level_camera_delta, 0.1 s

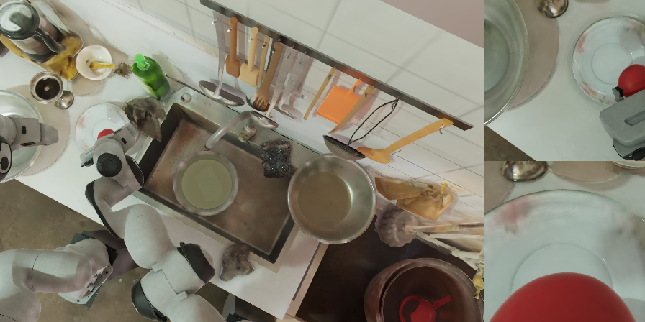R -462 1358 276, -32 84 44, 82 1 57, 66. L -595 1105 211, 0 100 0, 99 0 14, 77. Camera 1629, 0 99 15, 100 0 0

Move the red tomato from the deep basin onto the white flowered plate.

R485524521505501503499 L501502499500500500501
